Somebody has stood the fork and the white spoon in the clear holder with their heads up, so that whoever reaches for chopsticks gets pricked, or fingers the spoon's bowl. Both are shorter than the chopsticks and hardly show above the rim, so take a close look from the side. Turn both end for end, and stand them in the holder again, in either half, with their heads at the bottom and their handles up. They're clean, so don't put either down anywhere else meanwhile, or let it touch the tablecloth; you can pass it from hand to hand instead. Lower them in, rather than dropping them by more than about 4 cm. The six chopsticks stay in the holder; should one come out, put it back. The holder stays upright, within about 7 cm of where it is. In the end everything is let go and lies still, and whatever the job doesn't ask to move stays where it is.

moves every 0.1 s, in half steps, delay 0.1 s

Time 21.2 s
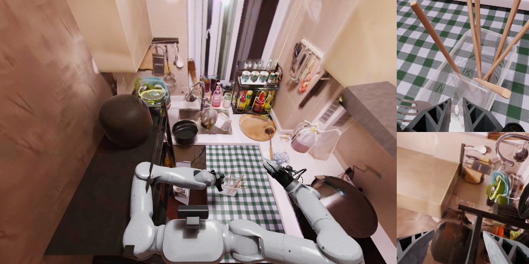C548 R588684368435490575511597522044e604646261 L548765373562572530534509407017e434692347

hold
hold
hold
hold
L498476498
L497452495
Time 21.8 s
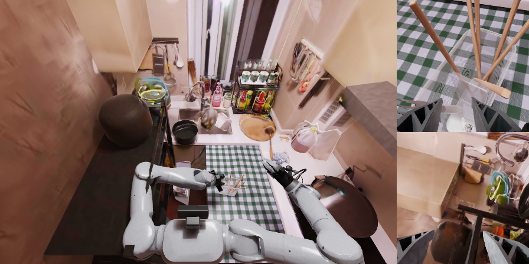C548 R588684368435490575511597522044e604646261 L548765372562573529534509406027e434691347

L489438506499490496500
L479438513497480491500
L471454515496474489500
L469468515496472489500
L467478514494470489500
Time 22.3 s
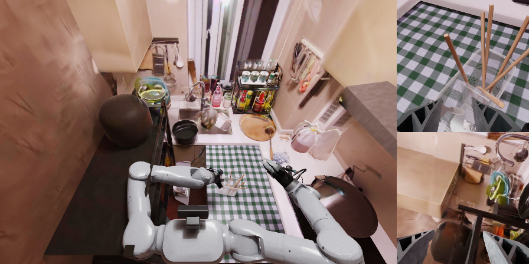C548 R588684368435490575511597522044e604646261 L544752374561570537548504412027e428689346

L469480513494472487500
L474482512496476489500
L476486508495480493500
L487492504497490495500
L495498503
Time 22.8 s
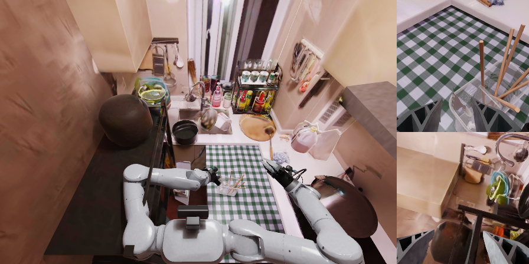C548 R588684368435490575511597522044e604646261 L538748377558567547565496424027e423692344

hold
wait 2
L506518509e511502504
L528562525498498500500e540510513
L543596532500500502500e566516520
L534584524e558514514
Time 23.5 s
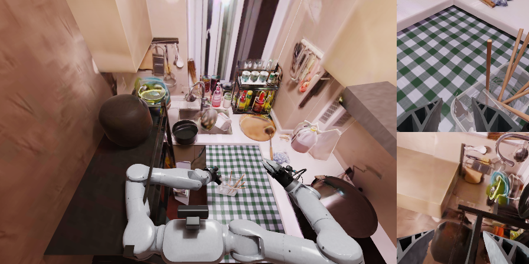C548 R588684368435490575511597522044e604646261 L541755380559566547566494425027e426693344

L514542511e529506507
L504510501
hold
hold
hold
L502500498500500500473
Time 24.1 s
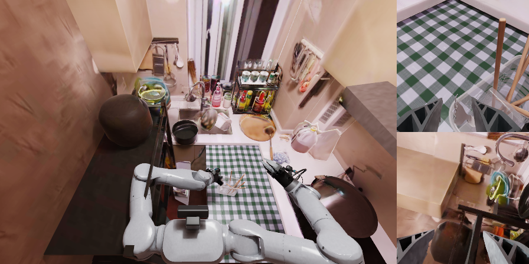C548 R588684368435490575511597522044e604646261 L544763383558566547566495425027e432694346

L502500500500500500473
L500500500500500500486
L500500500500500502494
L500500500500500500494
L500500500500500500494
